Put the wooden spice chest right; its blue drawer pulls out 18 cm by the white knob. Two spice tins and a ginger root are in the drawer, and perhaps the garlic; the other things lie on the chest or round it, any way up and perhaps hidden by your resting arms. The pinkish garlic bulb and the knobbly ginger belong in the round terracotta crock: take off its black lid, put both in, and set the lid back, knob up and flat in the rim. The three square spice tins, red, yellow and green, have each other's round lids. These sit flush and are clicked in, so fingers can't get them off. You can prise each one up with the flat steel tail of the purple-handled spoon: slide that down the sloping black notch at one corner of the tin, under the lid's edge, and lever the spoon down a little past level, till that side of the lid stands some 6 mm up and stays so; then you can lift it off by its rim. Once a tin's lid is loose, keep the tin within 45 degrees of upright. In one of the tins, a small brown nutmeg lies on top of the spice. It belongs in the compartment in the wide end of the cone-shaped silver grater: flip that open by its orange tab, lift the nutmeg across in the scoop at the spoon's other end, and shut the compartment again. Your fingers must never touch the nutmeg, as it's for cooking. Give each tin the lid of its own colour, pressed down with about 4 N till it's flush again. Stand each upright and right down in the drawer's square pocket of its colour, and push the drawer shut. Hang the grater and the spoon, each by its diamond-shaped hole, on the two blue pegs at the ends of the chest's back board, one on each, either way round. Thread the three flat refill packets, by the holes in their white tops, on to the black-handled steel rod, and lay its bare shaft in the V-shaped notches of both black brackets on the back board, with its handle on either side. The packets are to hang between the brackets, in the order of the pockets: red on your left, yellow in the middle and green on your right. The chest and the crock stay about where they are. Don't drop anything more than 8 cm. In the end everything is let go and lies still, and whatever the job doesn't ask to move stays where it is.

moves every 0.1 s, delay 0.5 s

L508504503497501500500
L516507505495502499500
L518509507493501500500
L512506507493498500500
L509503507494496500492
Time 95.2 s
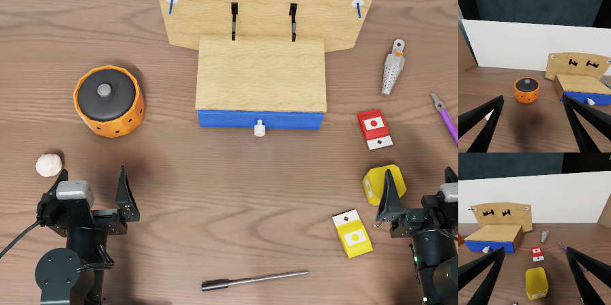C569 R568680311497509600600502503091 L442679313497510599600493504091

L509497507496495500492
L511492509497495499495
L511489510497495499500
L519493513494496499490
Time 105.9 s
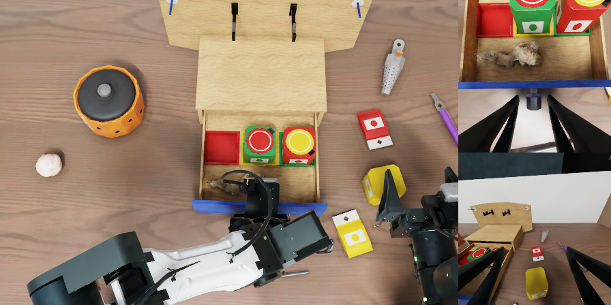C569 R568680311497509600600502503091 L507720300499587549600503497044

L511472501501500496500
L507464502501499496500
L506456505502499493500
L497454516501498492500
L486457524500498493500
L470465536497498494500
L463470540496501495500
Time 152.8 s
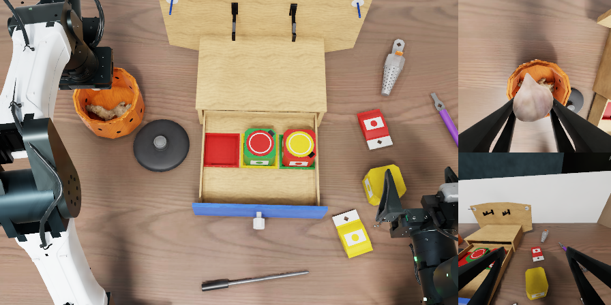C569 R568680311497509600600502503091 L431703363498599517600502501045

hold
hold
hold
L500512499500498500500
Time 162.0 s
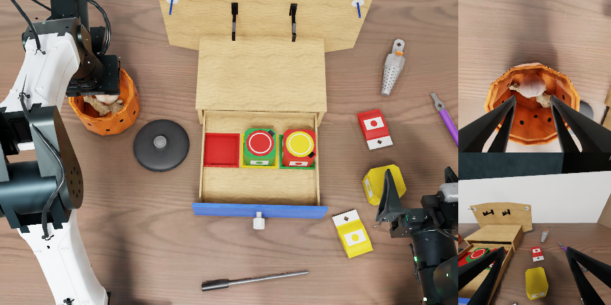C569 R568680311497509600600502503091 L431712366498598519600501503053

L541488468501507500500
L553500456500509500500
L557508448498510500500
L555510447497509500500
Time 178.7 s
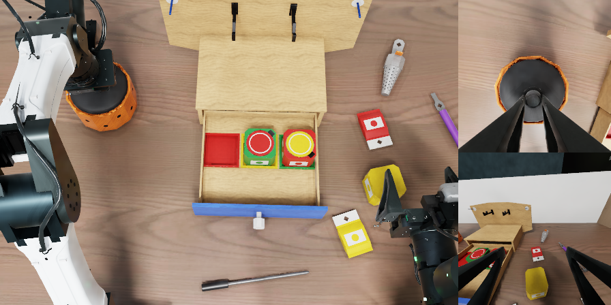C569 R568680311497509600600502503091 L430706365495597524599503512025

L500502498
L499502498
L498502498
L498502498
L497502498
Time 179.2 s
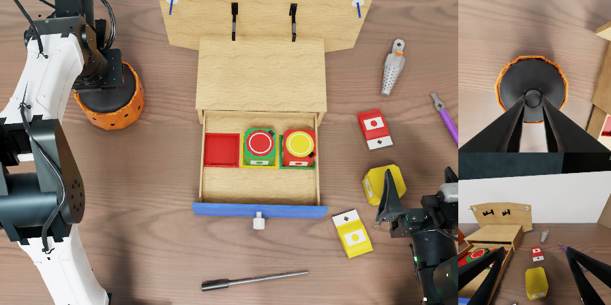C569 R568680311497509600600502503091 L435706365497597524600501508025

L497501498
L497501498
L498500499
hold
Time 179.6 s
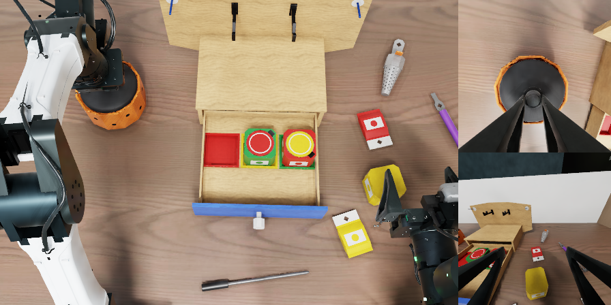C569 R568680311497509600600502503091 L435707365498597524600500508025

hold
L499500499499500500530
L499500499499500500530
L499500499499500500523
L497500501
L497500501
L497499501
L497499502
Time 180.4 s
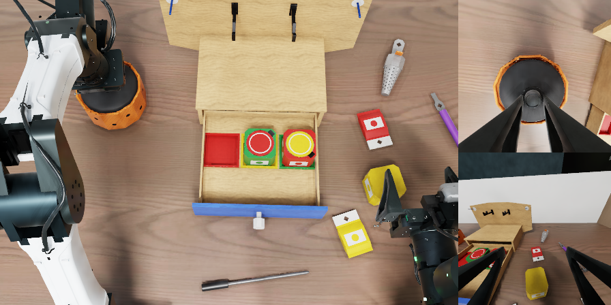C569 R568680311497509600600502503091 L436707365499597524600499508053

L497499502
L497499502
L497498503
L498498503
L498498503
L498498502
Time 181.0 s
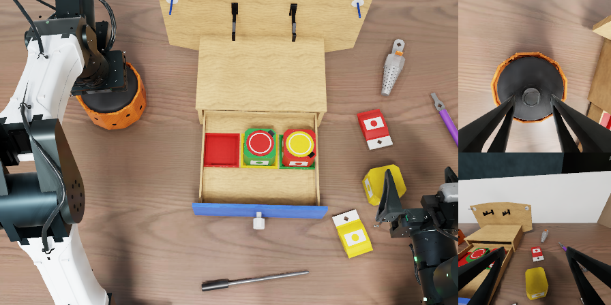C569 R568680311497509600600502503091 L436707364500597523600499508054

L498498502
L499498501
L499498501
hold
hold
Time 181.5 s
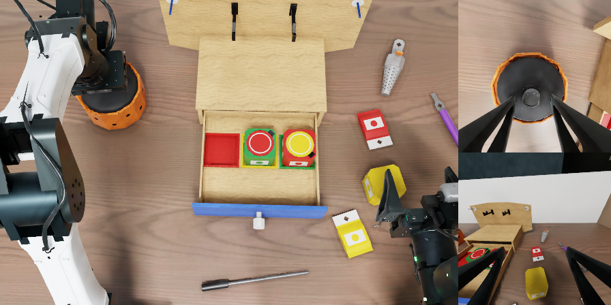C569 R568680311497509600600502503091 L436707365499597523600499508054

L498496503501500501500
L497492505502499501500
L497483504
L498477500
L501475498500500500500
L503475497
L519480493501509500500
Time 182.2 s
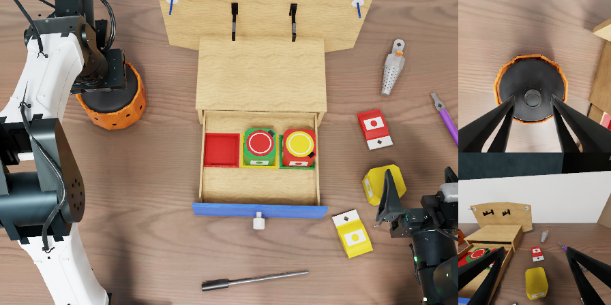C569 R568680311497509600600502503091 L435706366498597524600500508054

L534484490502517500500
L554487485502527500500
L571490478502534500500
L578495474501538500510
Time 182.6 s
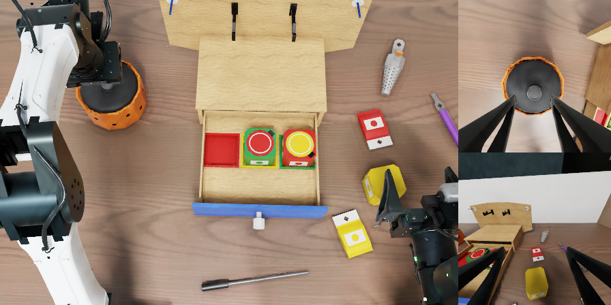C569 R568680311497509600600502503091 L435700365498598522600500508054

L577497471499539499510
L576498474499539499505
L576497477500539498500
L576497474499539498513
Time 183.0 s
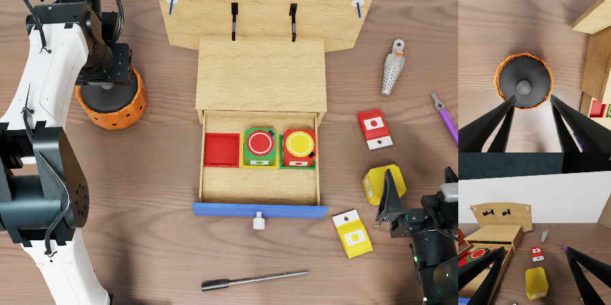C569 R568680311497509600600502503091 L443699363500598522600502493054

L576498472499539498513
L576498473499539497507
L577499475499539497500
L576504475498539498500
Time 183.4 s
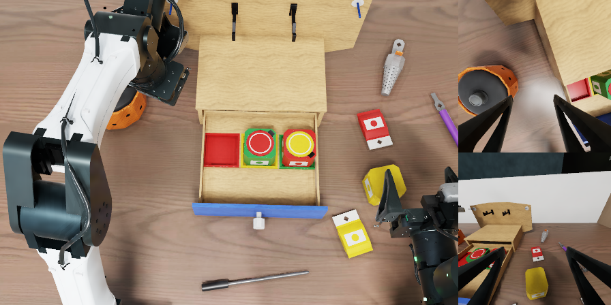C569 R568680311497509600600502503091 L469700357507598519587504451063

L575507474498539498500
L574510473498539498500
L573512472498539498500
L564513473498535498500
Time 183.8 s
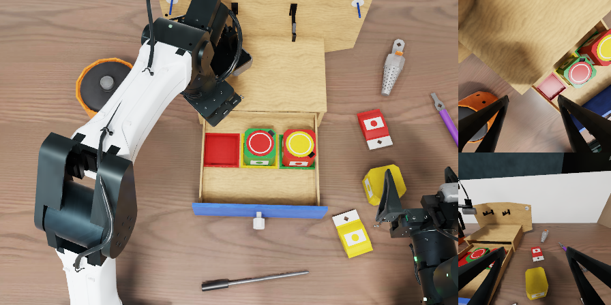C569 R568680311497509600600502503091 L489699351512598515565504424076

L555514474498531497500
L535516481499521497500
L520518487499512497500
L511513490498506497500
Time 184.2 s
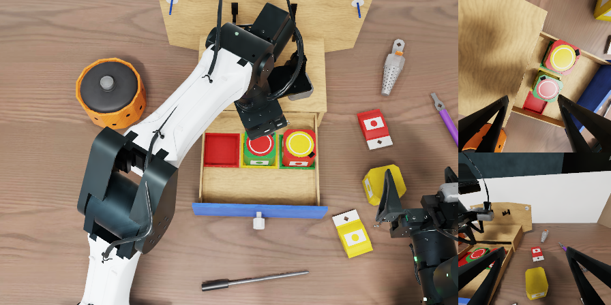C569 R568680311497509600600502503091 L514702344516598507526503403076

L505513486496504499500
L504511485495503499500
L504510485495503499500
L504509486495502499500
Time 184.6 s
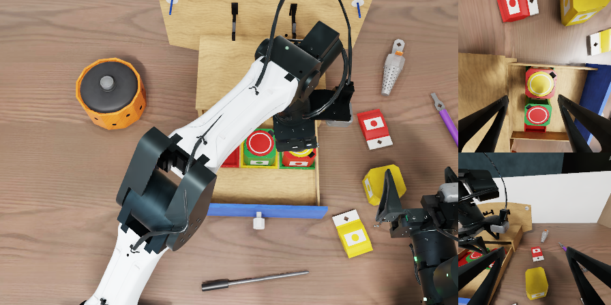C569 R568680311497509600600502503091 L527706341519598506502505400076

L505509486495502499500
L505506488496502499500
L505504491497502499500
L503502495
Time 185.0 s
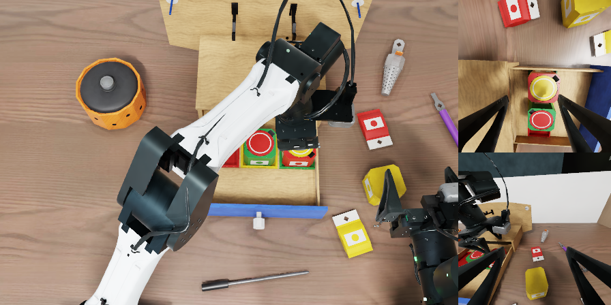C569 R568680311497509600600502503091 L527707341519598506501506400076

L501501498
hold
hold
hold
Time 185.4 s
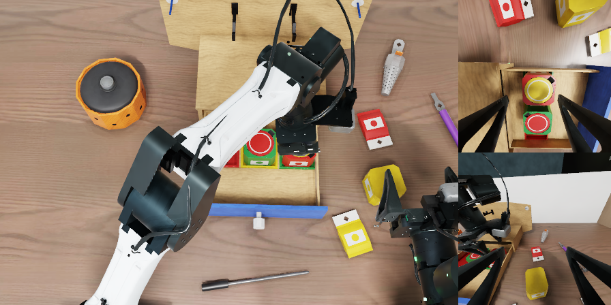C569 R568680311497509600600502503091 L528708338520598502499502400076

hold
hold
hold
hold
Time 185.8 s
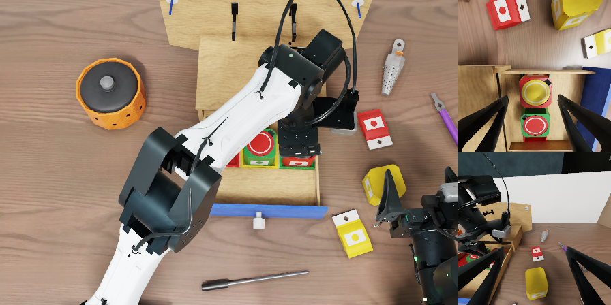C569 R568680311497509600600502503091 L528709337521598501498501400076

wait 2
L498506498
L497511496499501501500
L497512495
L500505498
L501504499
L502503501
L502505501
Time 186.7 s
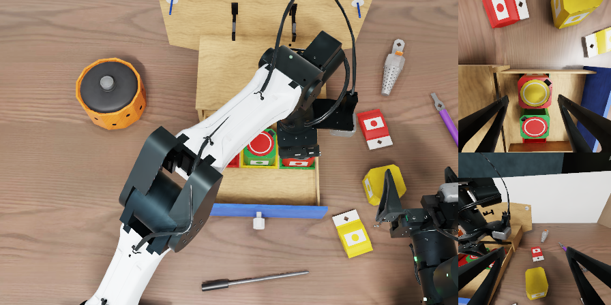C569 R568680311497509600600502503091 L527711336519598499498500400076

L502503501
L502503502
L504504503
L504505503
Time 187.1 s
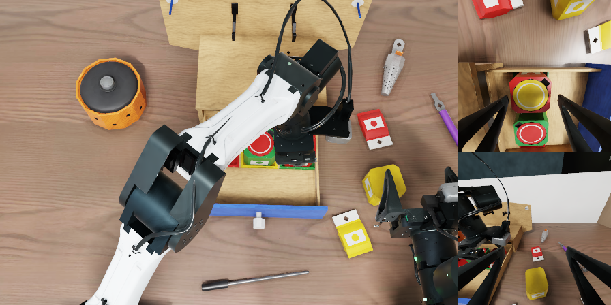C569 R568680311497509600600502503091 L527714335519598499498499400076

L503504502
L503500502
L503498502
L503498502
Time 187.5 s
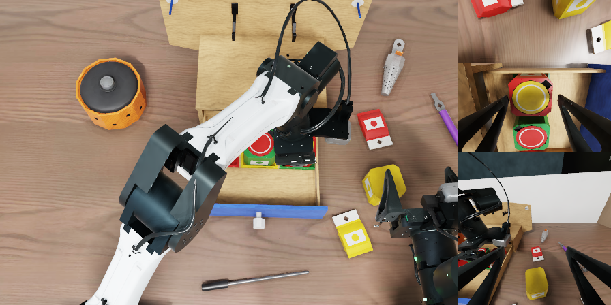C569 R568680311497509600600502503091 L527716336519598499498499400076

L503498502
L503498502
L502498501
L501498501
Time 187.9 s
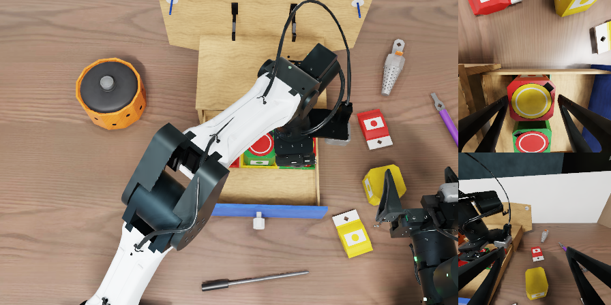C569 R568680311497509600600502503091 L527717336519598499498499400076

L501499501
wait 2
L500499501501500500460
L500499501501500500460
L500499500500500500460
L499499500500500500460
L499499500500500500460
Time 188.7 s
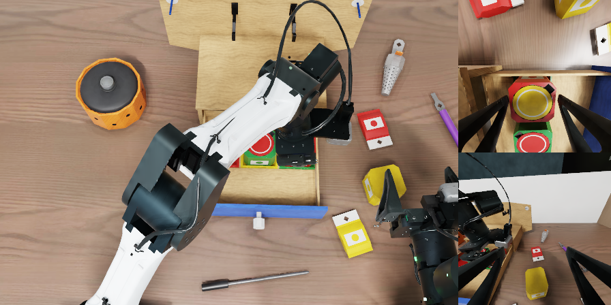C569 R568680311497509600600502503091 L528717336519598499497500400076

hold
hold
hold
hold
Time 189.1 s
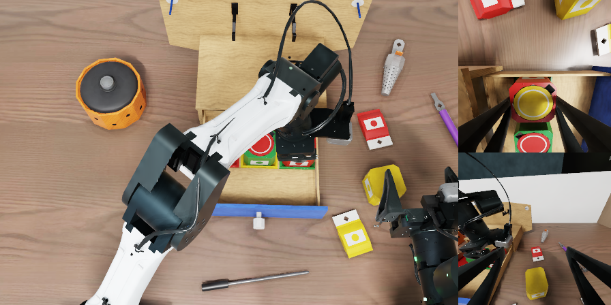C569 R568680311497509600600502503091 L528717336520598500497500400060

L500493501502500499490
L502487502503500498490
L504477505504500496490
L506467507506500495490
L506460508507500494490
L507454509508500493490
L504447512508499493490
L500443515508498494490
L495441515507497494490
L492442513507497494490
L473447514508498493490
L456452515510498492490
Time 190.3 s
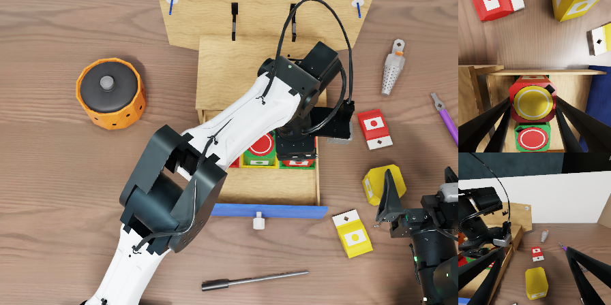C569 R568680311497509600600502503091 L527713336520598500497501400060

L439463511510499492490
L433475507508500493490
L433485504507501494490
L436490502506502494490
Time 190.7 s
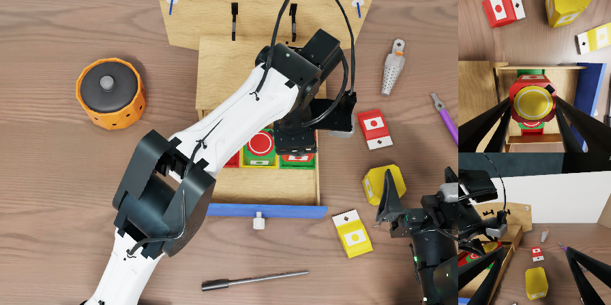C569 R568680311497509600600502503091 L525703336521598501498502400060

L455506500505504495490
L474520498503505495490
L491526496502505496490
L497524494500504497490
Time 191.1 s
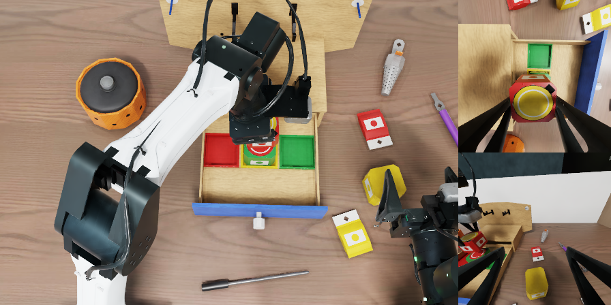C569 R568680311497509600600502503091 L503698339525596509502508400060

L499520498501502497490
L498520500
L498515499
L498508499
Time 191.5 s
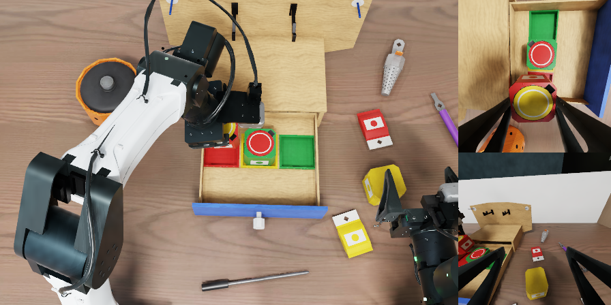C569 R568680311497509600600502503091 L491705338528596510500511401060

L498502501
L499500503
L499500503
L499500503
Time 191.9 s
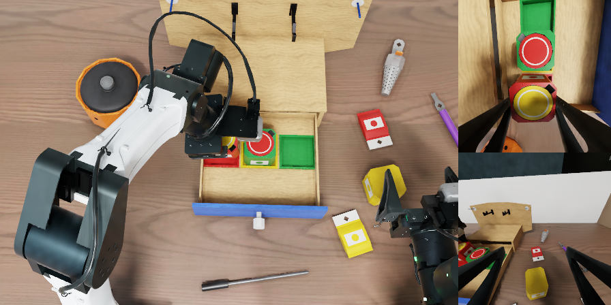C569 R568680311497509600600502503091 L491712337529595511497513401060

L498500502
L499501501
hold
hold
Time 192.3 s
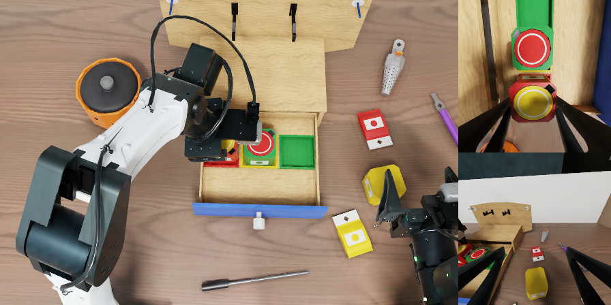C569 R568680311497509600600502503091 L491712337529595511497512401060

hold
hold
hold
L498502499
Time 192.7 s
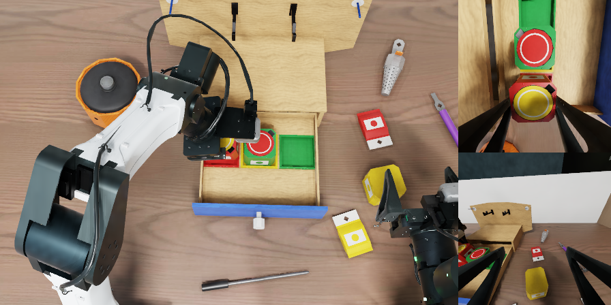C569 R568680311497509600600502503091 L491712338530595511498512401060

L496505498499500501490
L496504498
L496504498
L496505497499500502490
L497504497
L496504498
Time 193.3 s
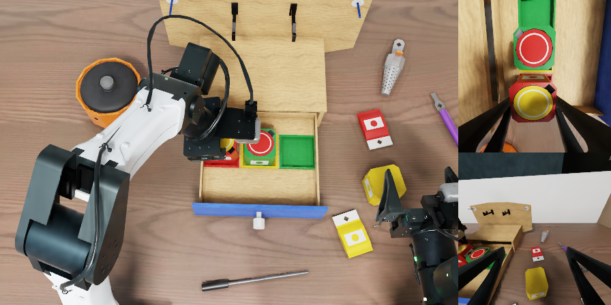C569 R568680311497509600600502503091 L490713337530595511498512401060

L495505497
L495504498
L496503498
L496501498
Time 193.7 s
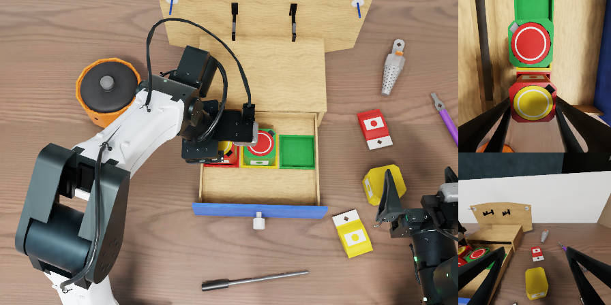C569 R568680311497509600600502503091 L490714337530595509498510401060

L496501497
L496501498
L496501498
L496501498
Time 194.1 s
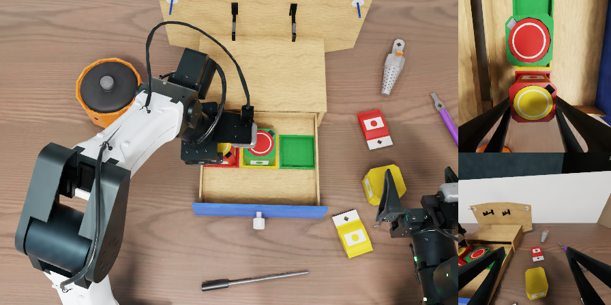C569 R568680311497509600600502503091 L489715336530595510498511401060

L496501498
L496501498
L497501498
L497501499
L497501499
L497501499
L497501499
L497501499
L498501499
L498501499
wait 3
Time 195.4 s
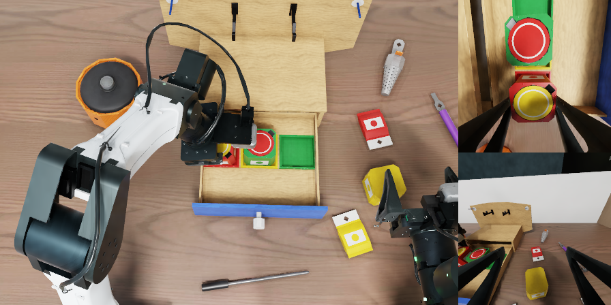C569 R568680311497509600600502503091 L489715336530595510498511401060

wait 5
L498500500499500501522
L498500500499500501522
L499500500500500501519
L508496506502501497500
L510496504502501497500
L510495504501501496500
L510496503501501497500
L509496504501501497500
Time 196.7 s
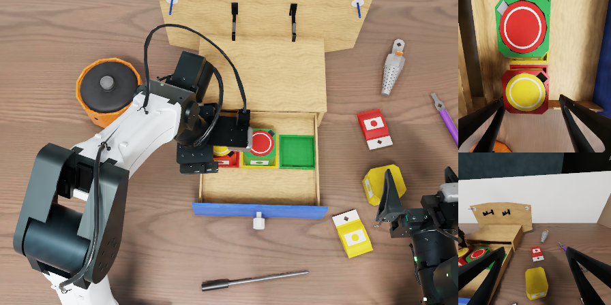C569 R568680311497509600600501503091 L486717335525596508499509400081

L508496504501501497500
L507496504501501497500
L506496504
L505497504
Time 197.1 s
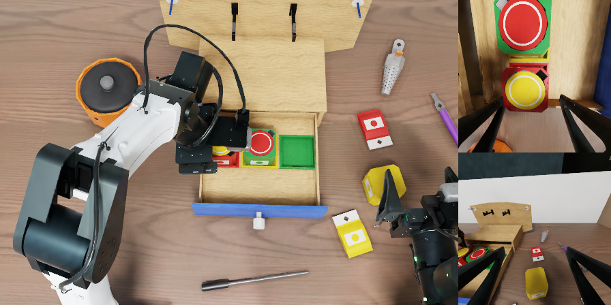C569 R568680311497509600600501503091 L486717335525596508499509400081

L503498503
hold
hold
L500502499
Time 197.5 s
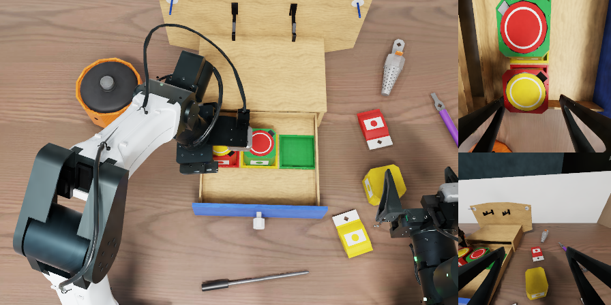C569 R568680311497509600600501503091 L487716335527596508499509400081

hold
hold
hold
hold
